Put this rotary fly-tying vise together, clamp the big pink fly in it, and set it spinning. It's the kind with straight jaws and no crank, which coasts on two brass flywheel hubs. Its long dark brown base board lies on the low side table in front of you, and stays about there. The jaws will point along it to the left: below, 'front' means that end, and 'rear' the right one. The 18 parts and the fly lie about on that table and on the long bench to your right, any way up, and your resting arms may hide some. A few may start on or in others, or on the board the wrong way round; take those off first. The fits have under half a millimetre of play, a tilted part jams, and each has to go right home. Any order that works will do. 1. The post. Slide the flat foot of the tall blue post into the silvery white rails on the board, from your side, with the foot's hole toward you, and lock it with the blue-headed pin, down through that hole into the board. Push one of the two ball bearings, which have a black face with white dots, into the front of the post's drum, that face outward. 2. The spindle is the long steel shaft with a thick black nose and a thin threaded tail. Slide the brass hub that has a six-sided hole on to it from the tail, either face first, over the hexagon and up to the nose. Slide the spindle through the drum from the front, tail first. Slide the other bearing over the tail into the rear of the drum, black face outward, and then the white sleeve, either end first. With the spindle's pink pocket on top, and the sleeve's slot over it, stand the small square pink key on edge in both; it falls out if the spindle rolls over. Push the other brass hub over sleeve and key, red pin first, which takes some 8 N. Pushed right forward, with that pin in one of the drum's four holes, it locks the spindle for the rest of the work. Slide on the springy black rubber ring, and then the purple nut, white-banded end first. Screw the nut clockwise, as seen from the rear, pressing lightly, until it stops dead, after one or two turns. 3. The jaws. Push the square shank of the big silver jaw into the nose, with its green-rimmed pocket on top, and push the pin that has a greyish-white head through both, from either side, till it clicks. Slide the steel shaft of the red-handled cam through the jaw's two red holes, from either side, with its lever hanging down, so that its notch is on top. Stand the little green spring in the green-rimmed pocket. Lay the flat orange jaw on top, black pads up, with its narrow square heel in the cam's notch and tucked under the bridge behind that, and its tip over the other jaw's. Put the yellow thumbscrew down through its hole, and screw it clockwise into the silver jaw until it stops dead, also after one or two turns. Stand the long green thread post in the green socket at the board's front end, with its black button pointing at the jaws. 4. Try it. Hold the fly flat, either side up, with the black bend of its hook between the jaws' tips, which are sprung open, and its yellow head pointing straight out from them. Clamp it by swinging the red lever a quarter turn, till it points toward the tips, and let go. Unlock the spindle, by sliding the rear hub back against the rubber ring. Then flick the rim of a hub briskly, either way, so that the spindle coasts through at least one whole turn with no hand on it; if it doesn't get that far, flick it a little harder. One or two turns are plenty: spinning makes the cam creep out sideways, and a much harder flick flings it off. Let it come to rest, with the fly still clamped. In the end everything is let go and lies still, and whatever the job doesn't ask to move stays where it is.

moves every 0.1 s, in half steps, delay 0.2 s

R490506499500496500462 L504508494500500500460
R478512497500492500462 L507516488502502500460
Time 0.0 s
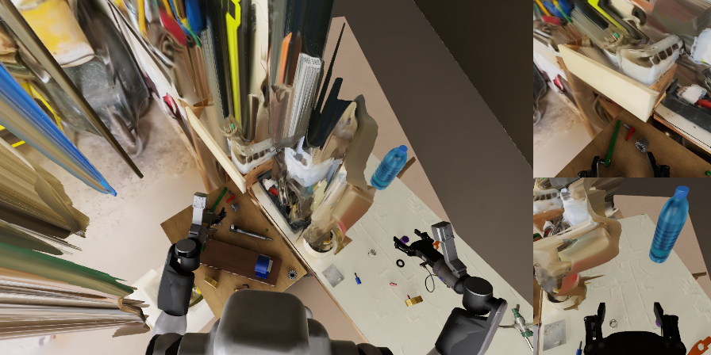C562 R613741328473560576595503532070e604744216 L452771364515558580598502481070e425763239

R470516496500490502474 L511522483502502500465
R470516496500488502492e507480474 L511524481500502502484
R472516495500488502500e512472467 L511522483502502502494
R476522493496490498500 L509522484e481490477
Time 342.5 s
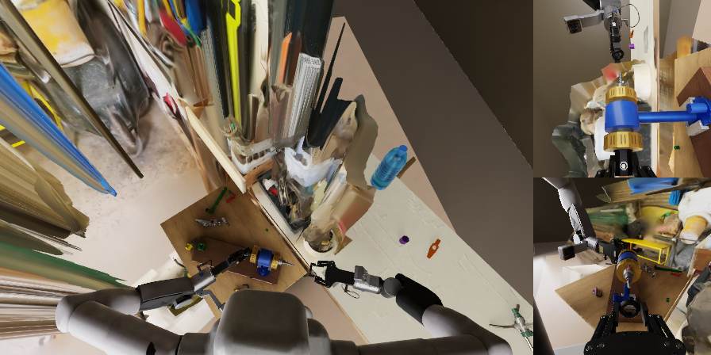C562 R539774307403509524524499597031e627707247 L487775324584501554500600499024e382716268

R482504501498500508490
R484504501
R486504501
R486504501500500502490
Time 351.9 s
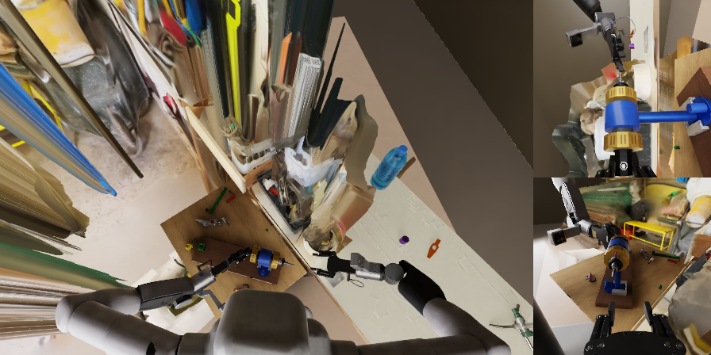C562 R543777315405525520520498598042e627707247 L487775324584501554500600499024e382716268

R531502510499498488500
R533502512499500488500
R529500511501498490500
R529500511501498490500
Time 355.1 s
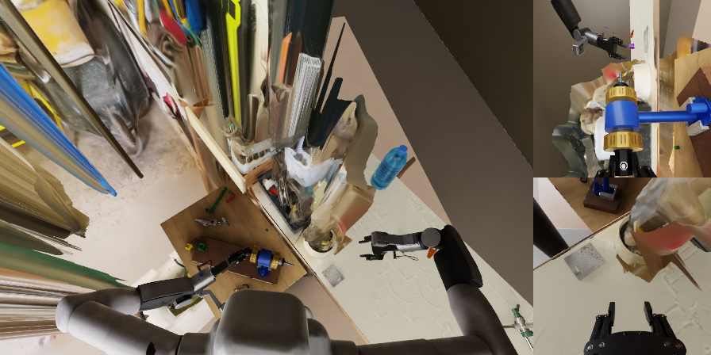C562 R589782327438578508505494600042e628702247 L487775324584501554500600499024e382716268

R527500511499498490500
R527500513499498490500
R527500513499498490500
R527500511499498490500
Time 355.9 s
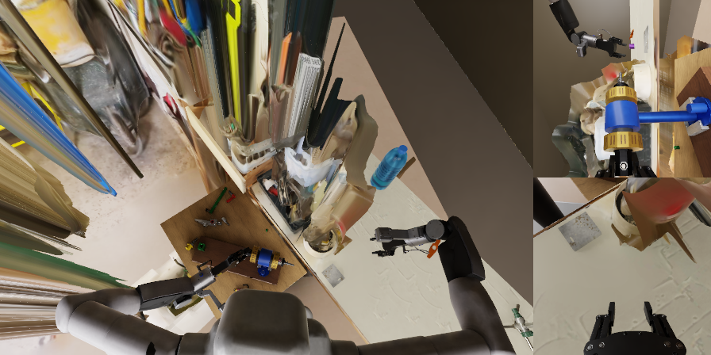C562 R601783330451587505501495600042e627702251 L487775324584501554500600499024e382716268

R529498515499498488500
R527498513499498488500
R527502511499498488500
R529502511499498490500
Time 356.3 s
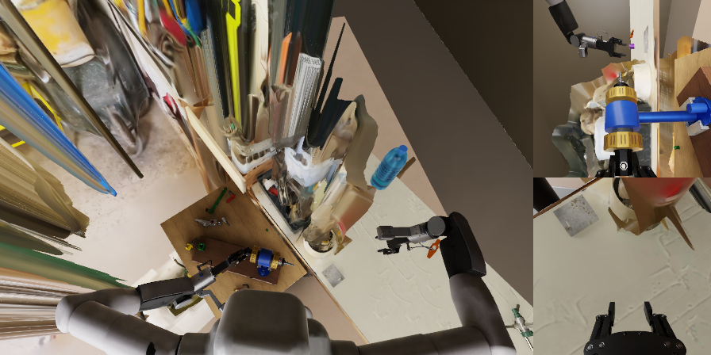C562 R607784332458591504500495600042e627701253 L487775324584501554500600499024e382716268

R526502509499498490500
R526502509499498490500
R524502509499498490500
R526502509499498488500
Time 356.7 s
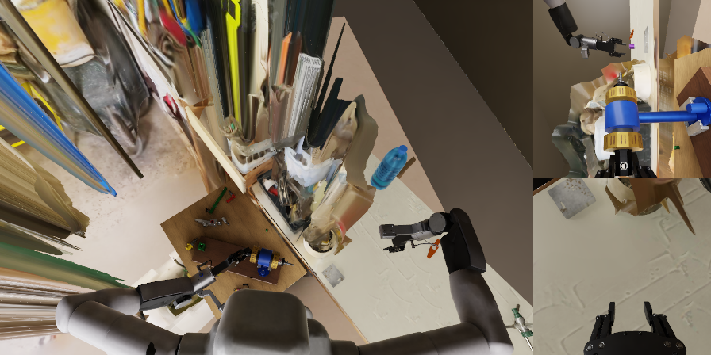C562 R613784334465594503498495600042e626701255 L487775324584501554500600499024e382716268

R526502509499498488500
R526502509499498490500e497486516
R526502509497498490500e497484518
R529498511499498488500
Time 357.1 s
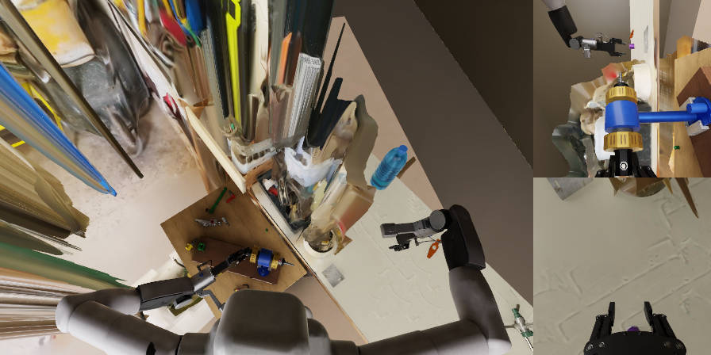C562 R618785335473596503496496600042e626701257 L487775324584501554500600499024e382716268

R525498513501498490500
R526502509499498490500
R526502509499498488500
R524502509499498490500
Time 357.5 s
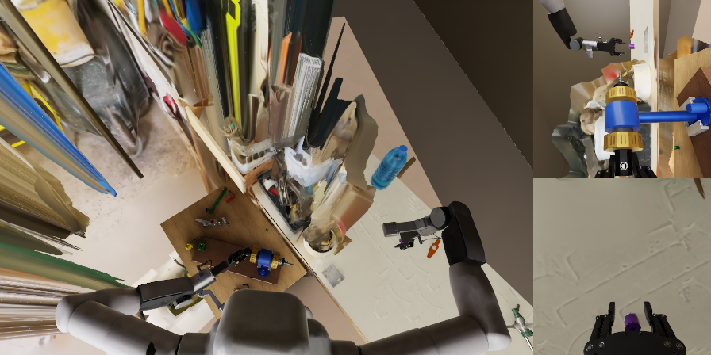C562 R624785337480598502495497600042e625699259 L487775324584501554500600499024e382716268

R520502509500498492500
R520502507500498492500e495486516
R516502507500498492500e495484516
R518498507500498492500
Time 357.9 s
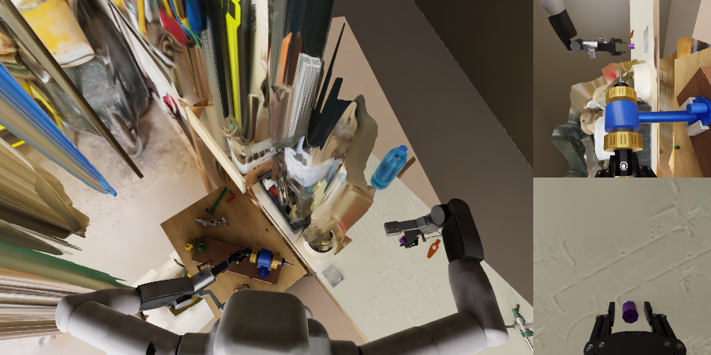C562 R629786338487599501493498600042e625699262 L487775324584501554500600499024e382716268

R514498509500498494500
R510500503
R506504504
R508508502500500496500
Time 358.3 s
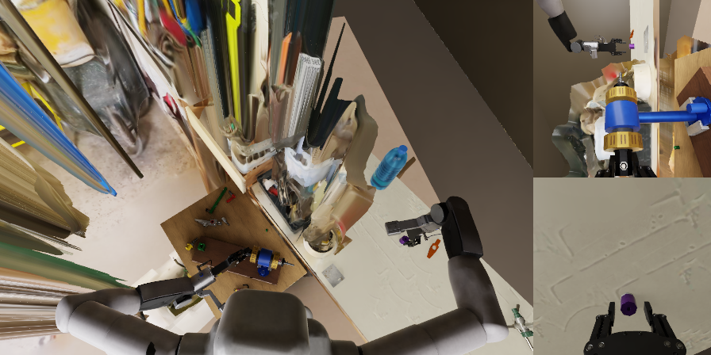C562 R632786339492600500492499600042e624697264 L487775324584501554500600499024e382716268

R506510502
R504510500e497488510
R504510500498500498500e495486512
R510504503500500494500
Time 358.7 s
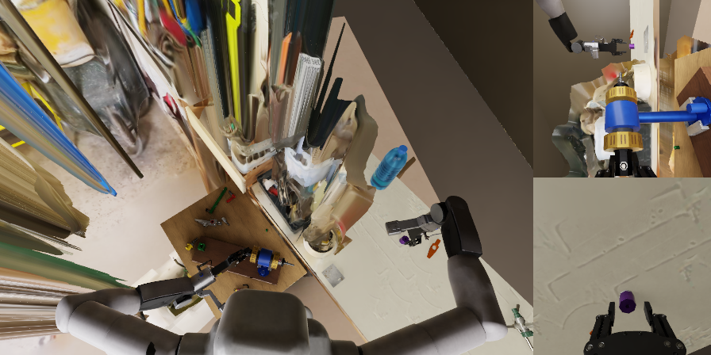C562 R633787339493600501492499600042e624697264 L487775324584501554500600499024e382716268

R506504506
R504506502
R504508502498498498500
R506510500
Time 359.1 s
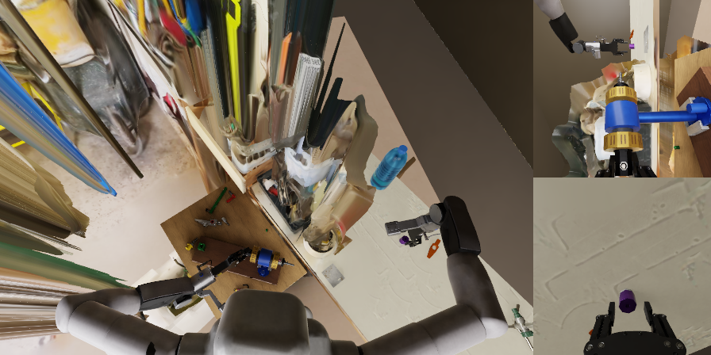C562 R635789340495600501492499600042e623696266 L487775324584501554500600499024e382716268

R506510500500498496500
R506508500e496488508
R504508500e495486512
R506502502498500496500
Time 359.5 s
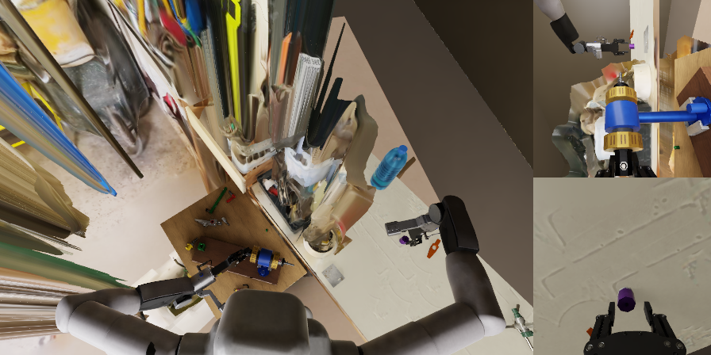C562 R636790340497600500491499600042e623696267 L487775324584501554500600499024e382716268

R502500504
hold
hold
hold
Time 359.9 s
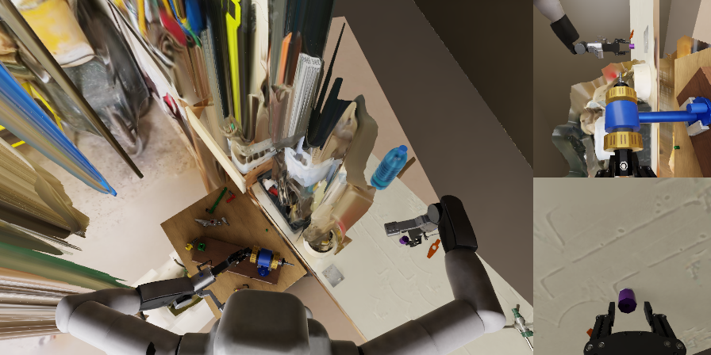C562 R636791340498600500491500600042e622694268 L487775324584501554500600499024e382716268

hold
R500508498500512500500
R500512496500522498500
R498514494498518500500
R498514494498512500500
R500514496498510500500
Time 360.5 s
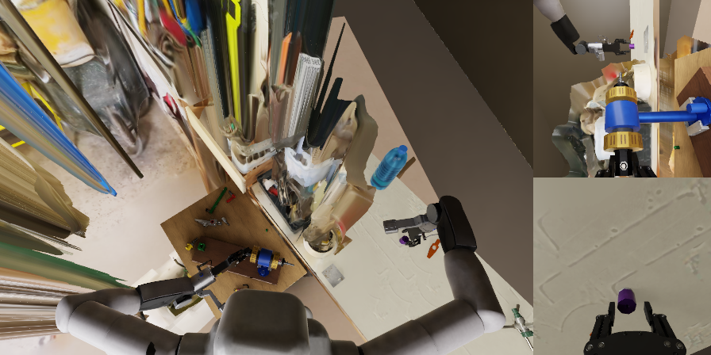C562 R636792340499600500500500600042e622694269 L487775324584501554500600499024e382716268

R498514498500506500500
R500514498500506500500
R498512496498506500500e496492508
R498512496498506500500e495492510
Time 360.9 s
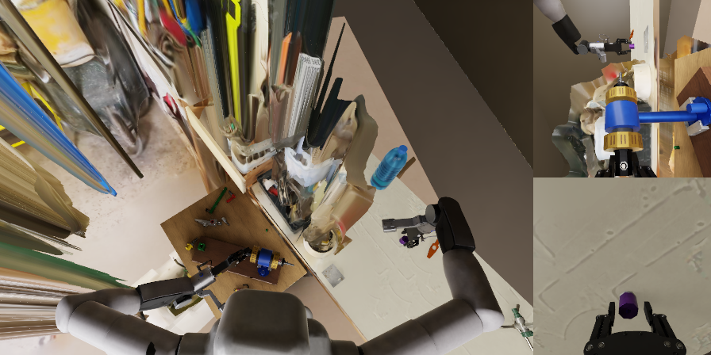C562 R636794340499600499507501600042e622695269 L487775324584501554500600499024e382716268

R502506500
R502506502
R500508502
R498510498
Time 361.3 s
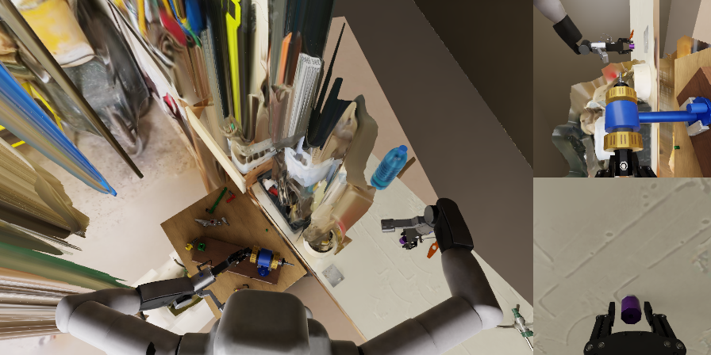C562 R636796339499600498510502599042e621694270 L487775324584501554500600499024e382716268

R498510498
R498512498
R498512498
R500510498
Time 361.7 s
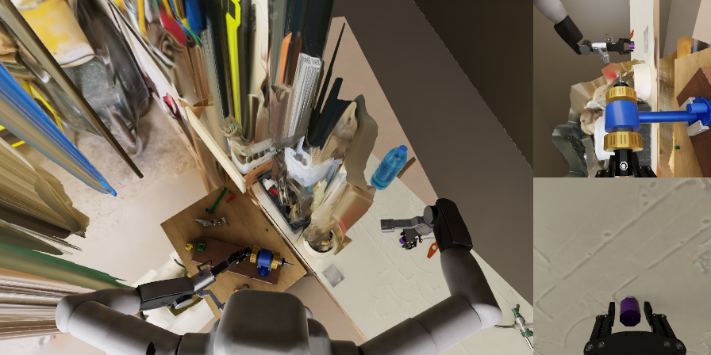C562 R636798340499600499510502599042e621695271 L487775324584501554500600499024e382716268

R500508498500500500489
R500506498500502500489
R498504498500500500491
hold
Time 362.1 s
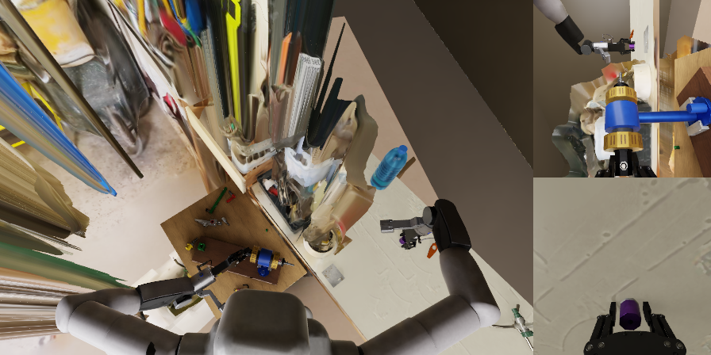C562 R636799340499600499511501599036e621695271 L487775324584501554500600499024e382716268

R498502498500500500469
R500502498500500500470
R500502498500500500474
R500502498500500500474
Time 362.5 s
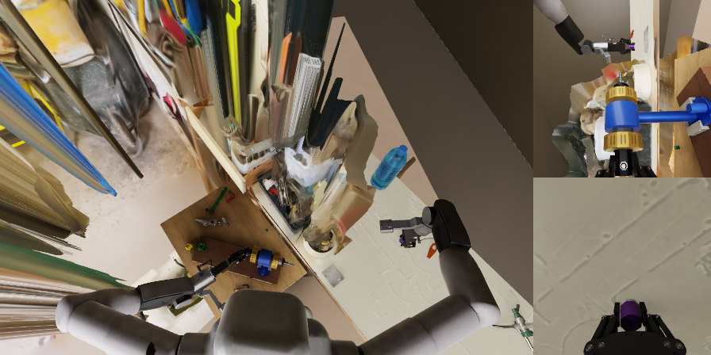C562 R636799340499600499511501599027e621695271 L487775324584501554500600499024e382716268

R500502498500500500474
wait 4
R500490498
R498478498
R498470500
R498468502502498502490
R498466502
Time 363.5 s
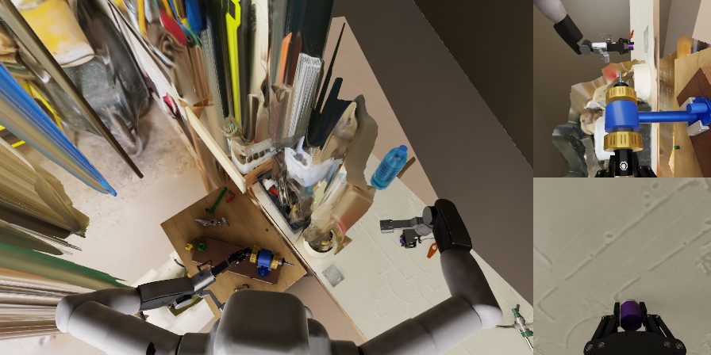C562 R636797339499600498511502599027e621694270 L487775324584501554500600499024e382716268

R498476504
R488482503508496504490
R480484497510494505490
R476482495512492505490
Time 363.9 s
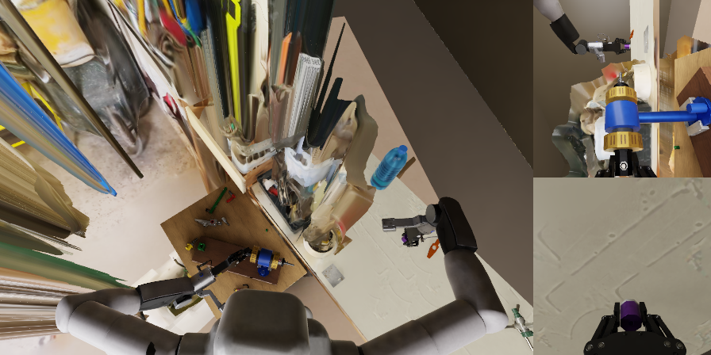C562 R635792339498600499509501600027e623693267 L487775324584501554500600499024e382716268

R474480497512492505490
R474480495512492507490
R482484499508494506490
R482488499508494504490
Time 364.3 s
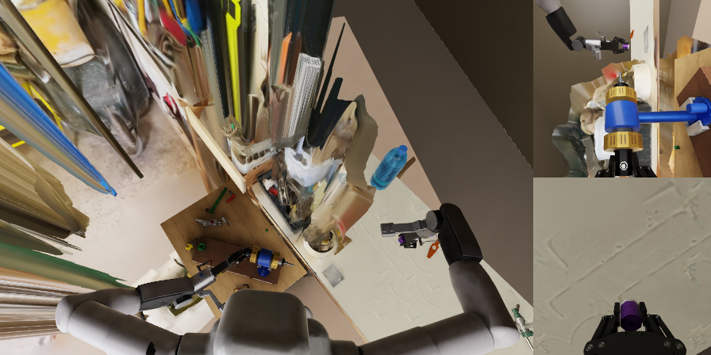C562 R630789337495600506503494600027e625692260 L487775324584501554500600499024e382716268

R476486499512492505490
R472486495512492507490
R474486493512492507490
R474486495512490505490
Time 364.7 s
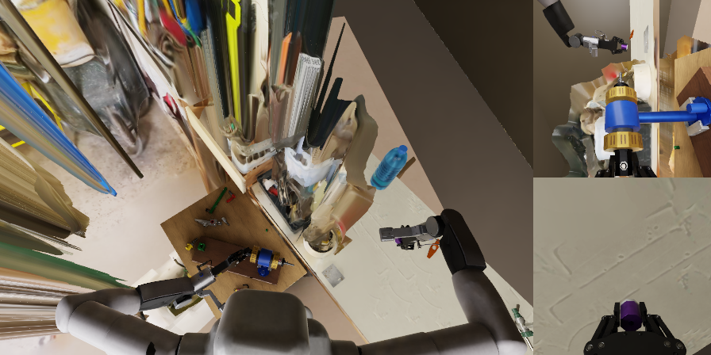C562 R626787336491599513499487599027e627693254 L487775324584501554500600499024e382716268

R476486495512492505490
R474486495512492507490
R474486495512490507490
R474486495512490505490
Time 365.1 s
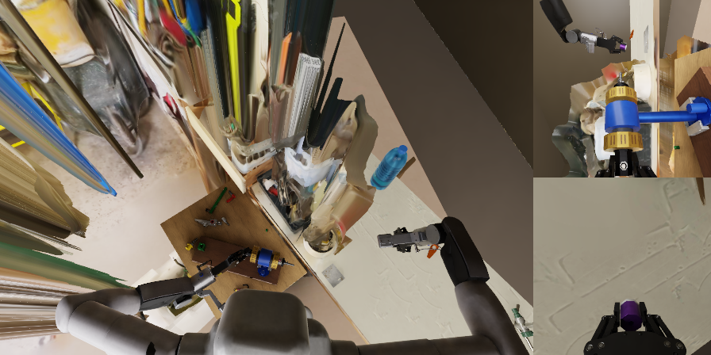C562 R621785335486597520493479598027e628694246 L487775324584501554500600499024e382716268

R474486495512492505490
R474486495512492507490
R474486495512492507490
R474486495512492505490
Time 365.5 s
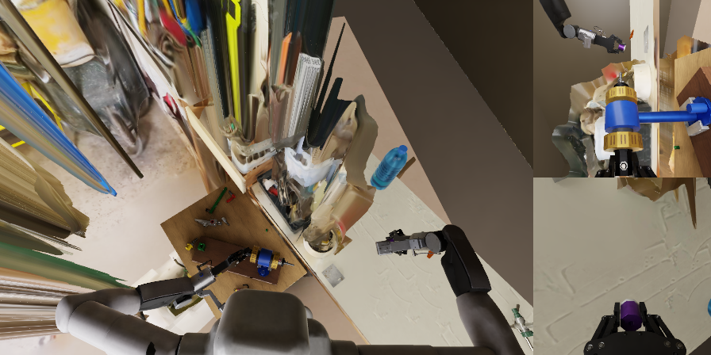C562 R615783333480594526488471595027e628695240 L487775324584501554500600499024e382716268

R474486493512490505490
R476488495512490505490
R476488495512492507490
R474488493512492507490
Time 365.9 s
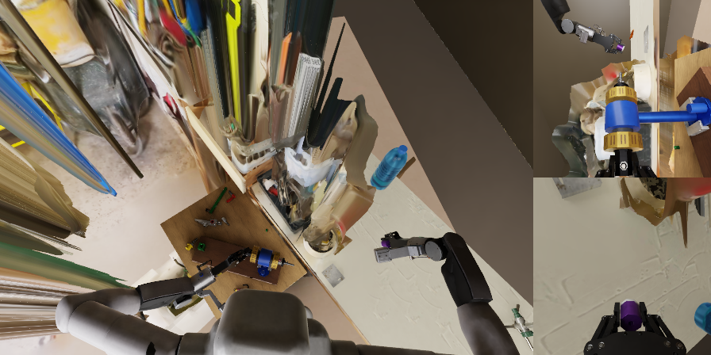C562 R610781332474591532483463591027e628697234 L487775324584501554500600499024e382716268

R474490493512492505490
R474490493512490505490
R476490493510492505490
R478492493510492505490
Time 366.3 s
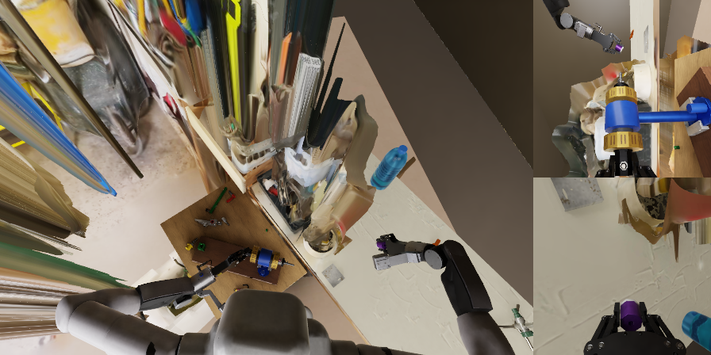C562 R604779331468587538479454586027e628699229 L487775324584501554500600499024e382716268

R474492491512490507490
R473494489510490507490
R473496489510492505490
R476496491510492505490
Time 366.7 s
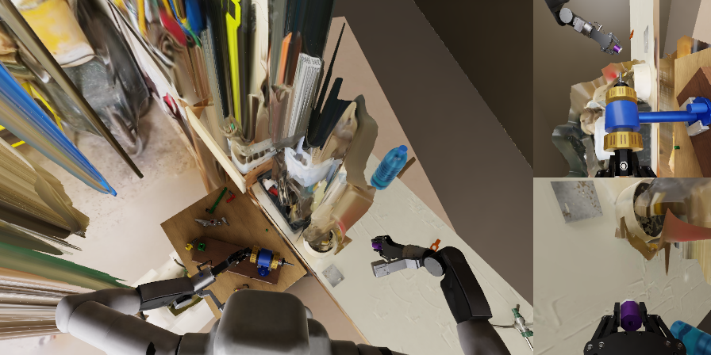C562 R599777330461582543475446580027e627700225 L487775324584501554500600499024e382716268

R473496489510492505490
R475496489510492505490
R471496487510490507490
R473496489510490507490
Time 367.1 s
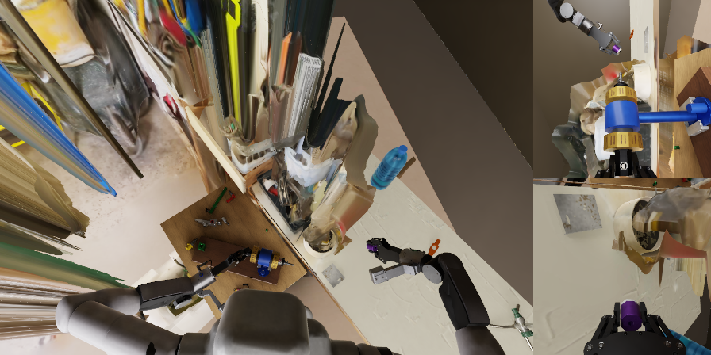C562 R594776328456576547472439574027e626701221 L487775324584501554500600499024e382716268

R476496491508492506490
R476496491510492505490
R474496491512490505490
R473498489510490507490
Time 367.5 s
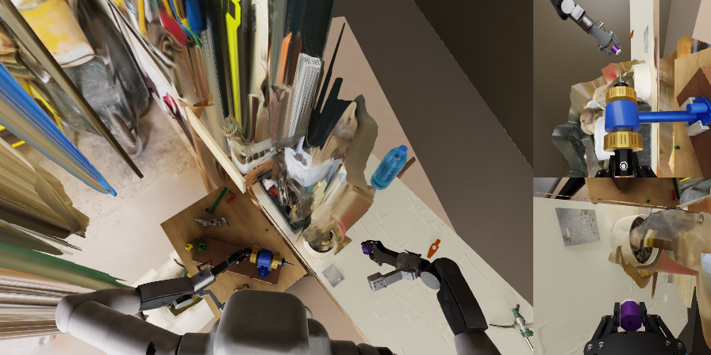C562 R588775327449571549470432567027e626701219 L487775324584501554500600499024e382716268

R472496491510492507490
R478496493510494505490
R476496491510492505490e500488500
R474496491510490505490e502486504
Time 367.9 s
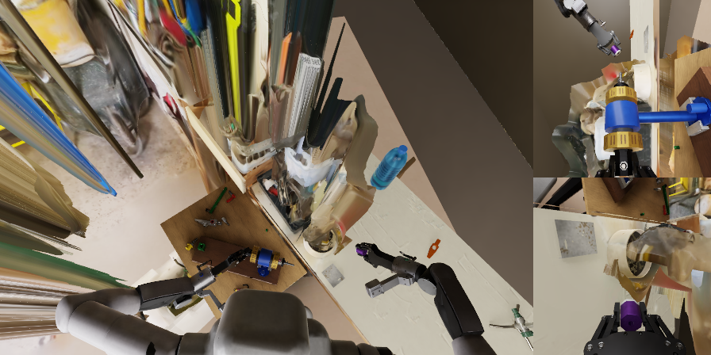C562 R583774325443564551469425559027e625702217 L487775324584501554500600499024e382716268

R471500485510488505490
R471500489510490507490
R476500491508492506490
R476498493510492505490
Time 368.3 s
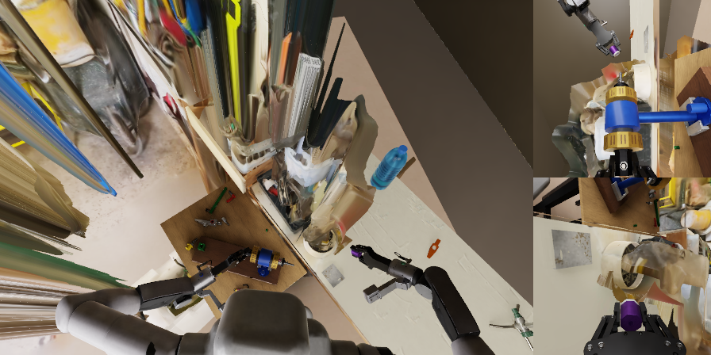C562 R577773323437557553469419550027e625701217 L487775324584501554500600499024e382716268

R472496493512490505490e505484514
R471498489510490505490e507480520
R471504485508490506490
R475504489508492506490
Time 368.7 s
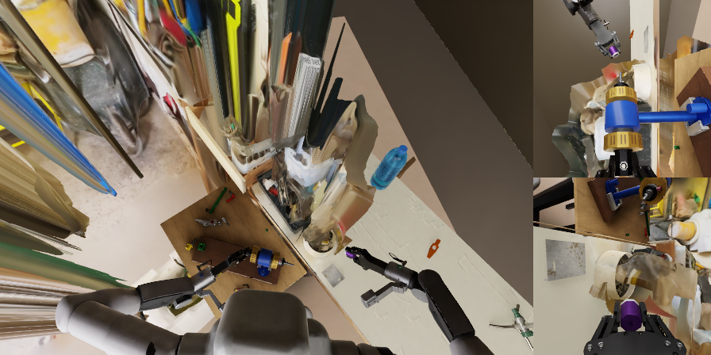C562 R572772322431550553470414541027e626700219 L487775324584501554500600499024e382716268

R476504491508490506490
R474502491510490505490
R474502491510490505490
R472502491510490505490e508486532
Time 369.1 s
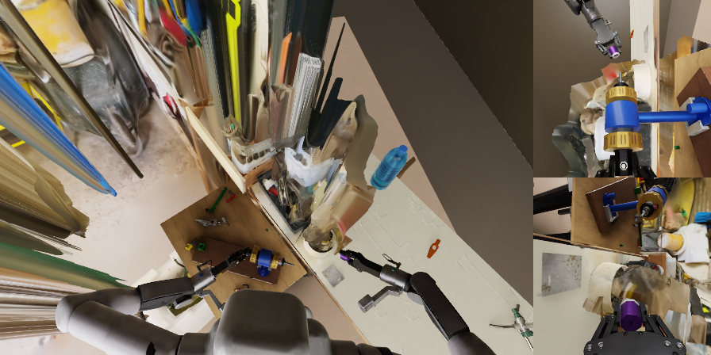C562 R567773320426543552471410533027e626698222 L487775324584501554500600499024e382716268

R478502495510492503490e508486532
R475508487508490504490
R473506487508490506490
R471506489508490506490
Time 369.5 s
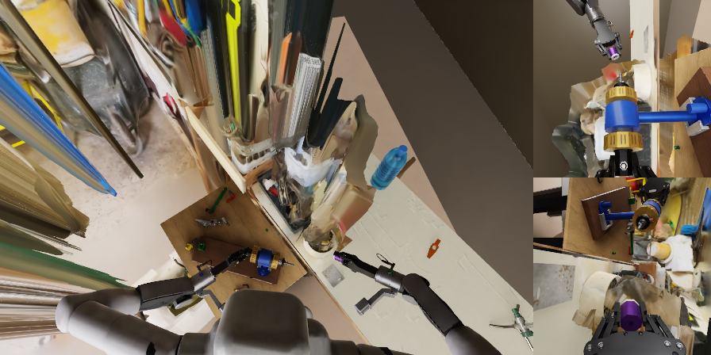C562 R561772318421535550473407523027e628697227 L487775324584501554500600499024e382716268

R471506489510490505490
R478506491508492506490
R478506491508492506490
R474506491510490505490
